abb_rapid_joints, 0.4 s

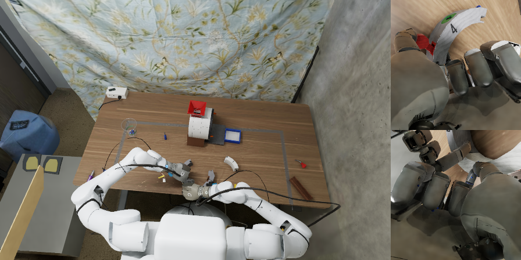R joints -48 -50 -44 -135 -113 44 1, 333 50 51, 69 13 -71, 16 -99 -2, 0, tips -27 -168 227, -27 -172 226, -9 -152 134, 12 -153 130, 32 -157 124. L joints 25 59 47 -117 89 -60 7, 403 111 43, 50 10 -86, -4 -99 -13, 56, tips -59 137 229, -60 207 230, -23 155 128, -2 156 126, 18 164 119. Camera -106 5 1329, 54 2 -84, 6 -100 1
T_ROB_R: MoveAbsJ [-47.6,-49.6,-44.2,-135.1,-113.1,44.3,0.6], vmax, fine, tool0;
T_ROB_R: g_MoveTo 0.0;
T_ROB_R: Set_thumb [-26.7,-167.7,226.7];
T_ROB_R: Set_index [-27.4,-172.1,226.1];
T_ROB_R: Set_middle [-9.4,-151.7,133.9];
T_ROB_R: Set_ring [11.9,-153.3,129.6];
T_ROB_R: Set_little [31.9,-156.6,123.7];
T_ROB_L: MoveAbsJ [25.2,58.6,47.1,-117.0,89.0,-60.1,7.3], vmax, fine, tool0;
T_ROB_L: g_MoveTo 56.4;
T_ROB_L: Set_thumb [-59.4,136.9,228.8];
T_ROB_L: Set_index [-60.1,207.0,230.2];
T_ROB_L: Set_middle [-23.0,155.3,127.5];
T_ROB_L: Set_ring [-2.0,156.2,125.9];
T_ROB_L: Set_little [18.4,164.2,119.5];

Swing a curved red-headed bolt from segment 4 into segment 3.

T_ROB_R: MoveAbsJ [-47.3,-49.4,-44.2,-134.8,-112.8,45.1,1.4], vmax, fine, tool0;
T_ROB_R: Set_thumb [-26.9,-167.4,226.9];
T_ROB_R: Set_index [-27.4,-172.0,226.1];
T_ROB_L: MoveAbsJ [23.1,57.3,48.5,-116.2,92.4,-62.1,10.7], vmax, fine, tool0;
T_ROB_L: g_MoveTo 7.2;
T_ROB_L: Set_thumb [-58.8,138.2,228.8];
T_ROB_L: Set_index [-59.4,205.3,230.2];
T_ROB_L: Set_middle [-23.0,155.3,127.6];
